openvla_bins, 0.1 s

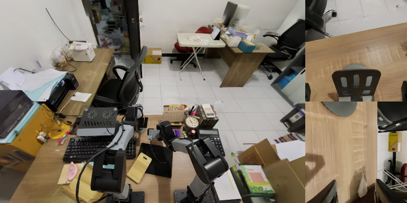R 37 195 890, -34 -12 93, 0 -99 -13, 41. L -97 126 855, 11 0 99, 99 13 -11, 98. Camera 849, 1 -68 -74

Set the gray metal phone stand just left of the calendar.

128 128 128 128 128 128 104 129 129 133 128 128 128 255
